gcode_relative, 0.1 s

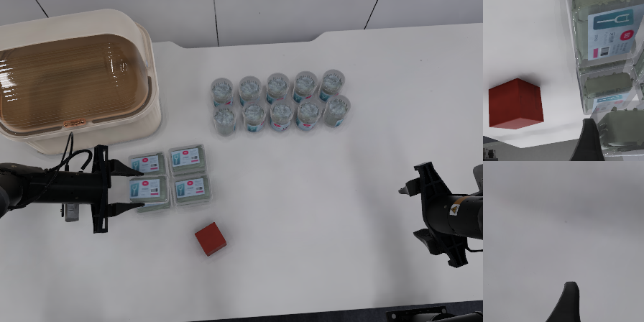R 204 -289 189, 28 7 -96, -93 -24 -29, 72. L 313 223 102, 8 -73 -68, 99 -2 14, 56. Camera 85 28 845, 34 -3 -94, -9 -100 0

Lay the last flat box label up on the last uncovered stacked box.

T1 G91 G1 X0.0 Y0.0 Z0.0 A0.0 B0.0 C0.0 S72.4
T2 G91 G1 X-0.7 Y0.6 Z-5.2 A-0.1 B0.6 C0.5 S50.2
